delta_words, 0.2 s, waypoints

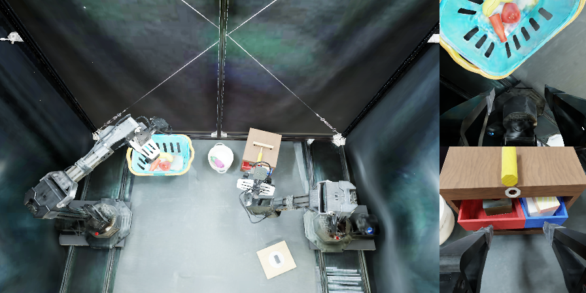R 184 1156 430, 21 51 83, 97 0 -25, 61. L -271 998 436, -2 100 -2, 74 0 -67, 62. Camera 1252, 1 90 43, 100 -2 0

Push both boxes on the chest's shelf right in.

R right 7 up 2 away 22 tipaway 0 open 1 L right 0 tipaway 0 close 1
